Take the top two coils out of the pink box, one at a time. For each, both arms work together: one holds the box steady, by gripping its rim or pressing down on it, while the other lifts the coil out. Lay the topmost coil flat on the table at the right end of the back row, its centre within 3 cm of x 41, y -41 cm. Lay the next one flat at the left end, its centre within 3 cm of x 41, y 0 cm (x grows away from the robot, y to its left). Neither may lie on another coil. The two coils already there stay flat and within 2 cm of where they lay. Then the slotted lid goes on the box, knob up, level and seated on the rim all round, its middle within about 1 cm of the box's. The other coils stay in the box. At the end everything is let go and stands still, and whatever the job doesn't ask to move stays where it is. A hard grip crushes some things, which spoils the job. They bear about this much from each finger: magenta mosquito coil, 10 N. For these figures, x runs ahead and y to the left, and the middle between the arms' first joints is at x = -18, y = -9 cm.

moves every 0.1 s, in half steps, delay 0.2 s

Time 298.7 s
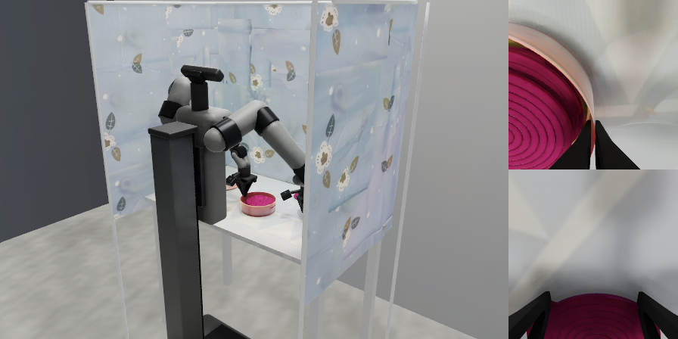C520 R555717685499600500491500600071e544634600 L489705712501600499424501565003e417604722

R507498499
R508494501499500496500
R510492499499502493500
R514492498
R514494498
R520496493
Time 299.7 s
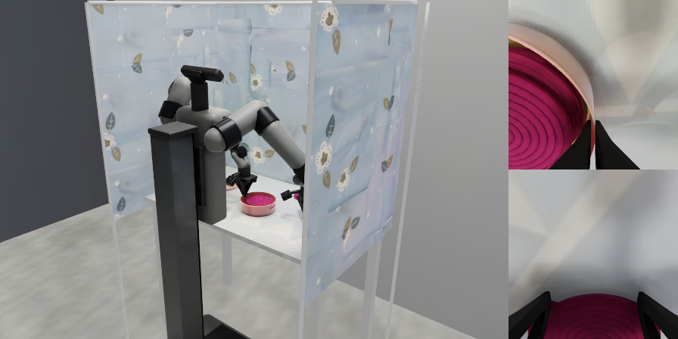C520 R555717685500600500491500600071e545634600 L489705712501600499424501565003e417604722

R526494497
R526494497
R526494497
R525494495
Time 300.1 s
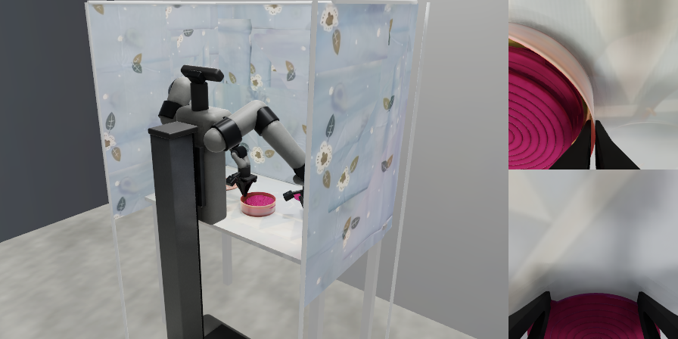C520 R558717684501600500491500600071e545634600 L489705712501600499424501565003e417604722

R525494495
R523494496
R525494495
R525494495
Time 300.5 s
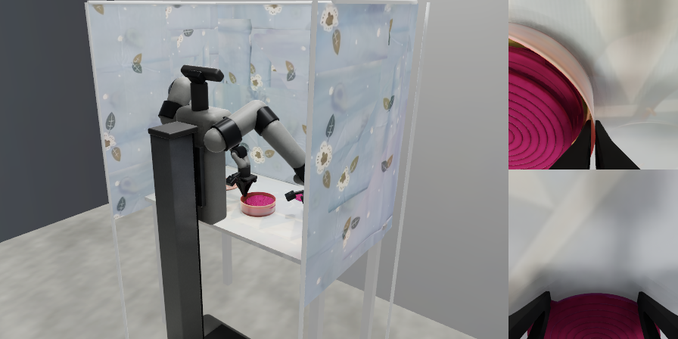C520 R560717684501600500491500600071e545633600 L489705712501600499424501565003e417604722

R526494494
R526494494
R528494493
R526494494
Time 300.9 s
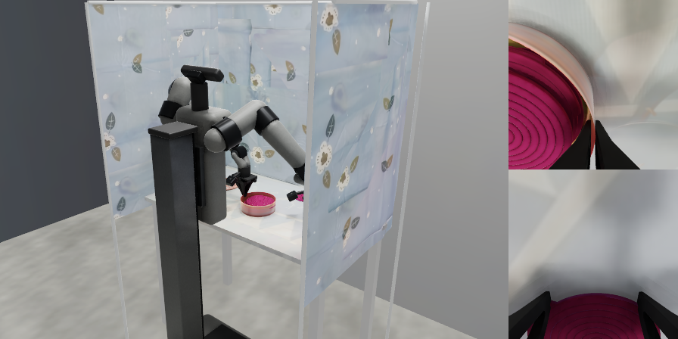C520 R562717683501600500491500600071e545633600 L489705712501600499424501565003e417604722

R526494494
R526494494
R525494495
R525494495
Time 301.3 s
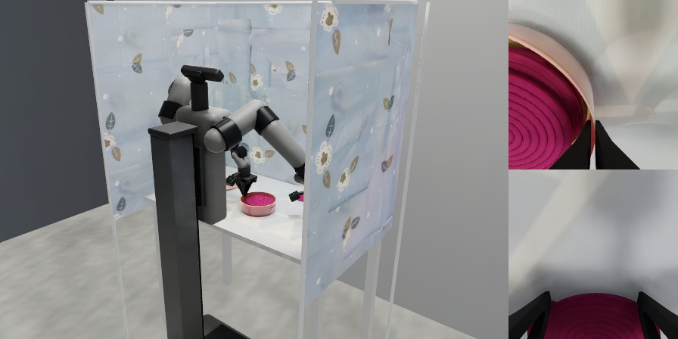C520 R564717683501600500491500600071e545632600 L489705712501600499424501565003e417604722

R525492495
R526494497
R524494498
R526494497
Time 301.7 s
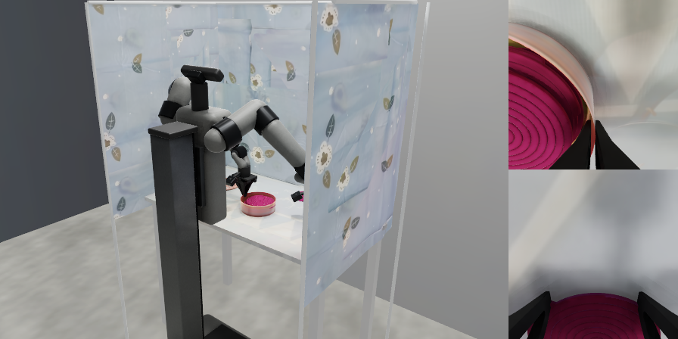C520 R566717682501600500491500600071e546632601 L489705712501600499424501565003e417604722

R523494496
R523494496
R524494498
R522494498
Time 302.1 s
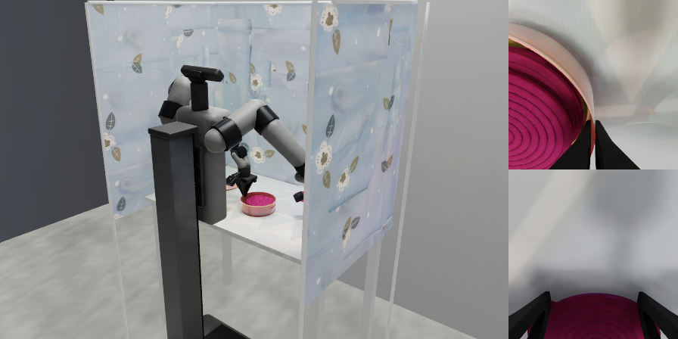C520 R569717681501600500491500600071e546632601 L489705712501600499424501565003e417604722

R520494499
R521494500
R524494501
R526492499
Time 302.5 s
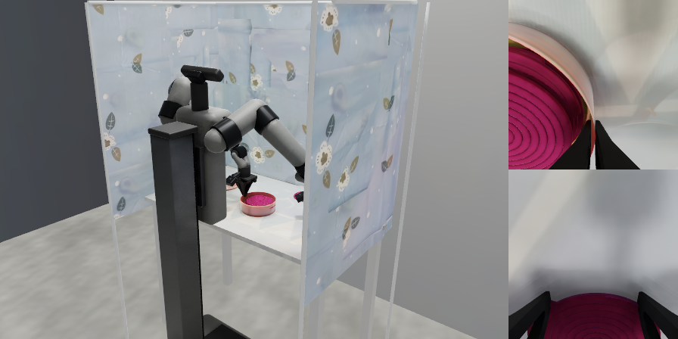C520 R570717681500600500491500600071e546631601 L489705712501600499424501565003e417604722

R524494498
R526494499e498506504
R524494501e498508504
R518494500
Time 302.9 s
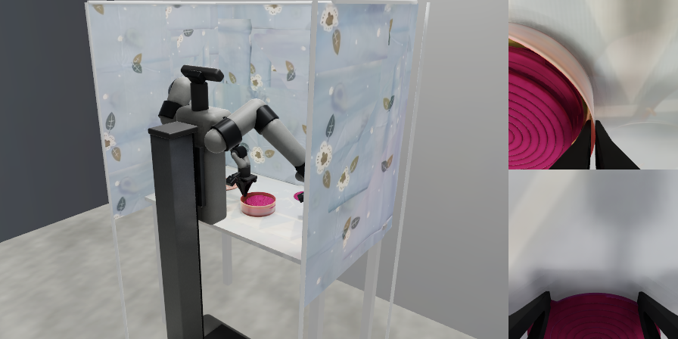C520 R573717680501600500492500600071e546631602 L489705712501600499424501565003e417604722

R510502494
R509500495
R509498498
R509498498
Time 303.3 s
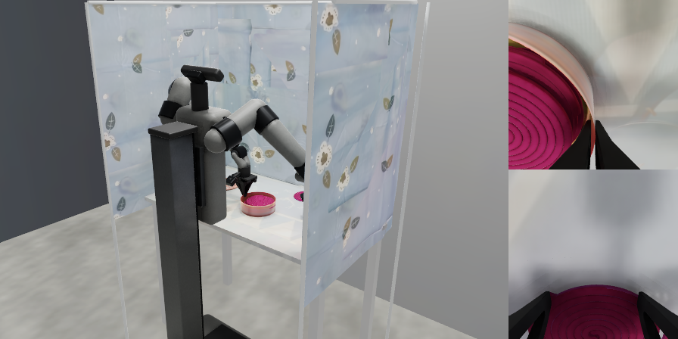C520 R576716681501600501492499600071e546632603 L489705712501600499424501565003e417604722

R507498496
R507498496
R507498496
R506498498
R504498499
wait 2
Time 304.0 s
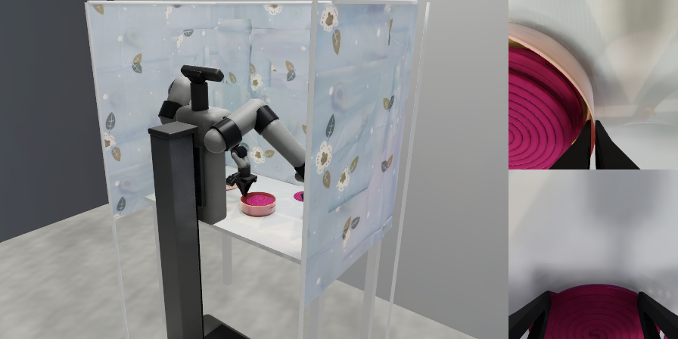C520 R576716681501600501492500600071e546632603 L489705712501600499424501565003e417604722

R496498498
R493496498
R490496501
R490498501
R486502496
R482504497
